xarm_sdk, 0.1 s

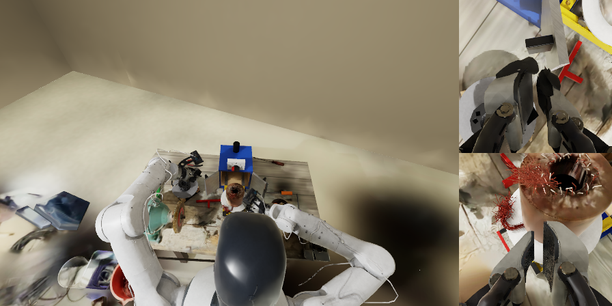R 437 -20 174, 46 77 -45, 87 -49 7, 7. L 544 226 214, 42 -55 -72, -80 -60 0, 0. Camera -42 31 1106, 65 4 -76, 9 -100 2
right.set_servo_cartesian([437.0, -19.8, 174.1, 171.6, -63.0, 68.3])
right.set_gripper_position(48)
left.set_servo_cartesian([544.1, 226.3, 213.9, -179.9, -44.0, -53.0])
left.set_gripper_position(0)

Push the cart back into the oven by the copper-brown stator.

right.set_servo_cartesian([429.0, -12.5, 166.4, 172.0, -66.0, 64.0])
right.set_gripper_position(46)
left.set_servo_cartesian([547.5, 230.4, 213.1, -179.8, -43.9, -52.1])
